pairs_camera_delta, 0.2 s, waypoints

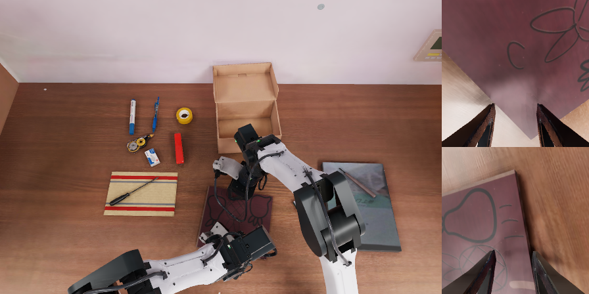R 41 137 944, -36 57 74, 35 -65 67, 37. L 60 285 866, 22 22 95, 59 -81 5, 41. Camera 921, -2 -46 -89

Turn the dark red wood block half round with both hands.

R: position x=-16 y=+18 z=-1 rotation rx=-3.5 ry=-2.5 rz=-1.9 grip=-1 | L: position x=+8 y=-16 z=-1 rotation rx=+4.3 ry=-1.1 rz=-2.2 grip=-1
